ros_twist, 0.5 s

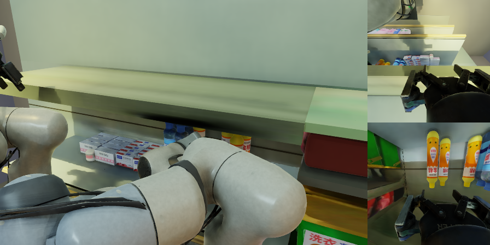R 419 -117 217, 97 -23 -10, 23 97 0, 88. L 133 523 398, 47 0 -88, -3 100 -1, 88. Camera -440 -424 600, 84 43 -32, 46 -89 0

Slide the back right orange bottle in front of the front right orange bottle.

finished: true
